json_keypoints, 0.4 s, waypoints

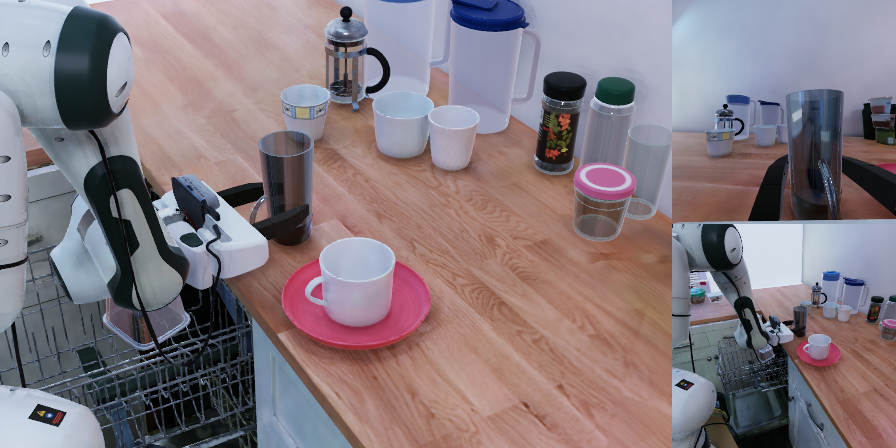R 616 219 65, 97 -25 1, -25 -97 2, 69. Camera -201 -610 798, 62 56 -55, 67 -74 0
{"arm": {"points": [500.3, 248.7, 63.8, 627.7, 261.6, 64.3, 605.3, 175.4, 66.4]}}

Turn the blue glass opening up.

{"arm": {"points": [500.3, 248.7, 63.9, 628.8, 265.9, 64.2, 604.2, 171.2, 66.5]}}
